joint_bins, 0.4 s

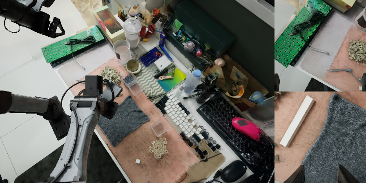R joints 58 107 82 -50 9 29, 238 102 97, 28 13 -95, 47 -88 1, 39. L joints 46 76 98 -85 5 12, 200 417 308, 38 26 -89, 55 -84 -1, 98. Camera 225 -132 785, 20 31 -93, 84 -55 0

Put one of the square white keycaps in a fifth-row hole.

157 160 140 140 130 142 104 128 128 128 128 128 128 255
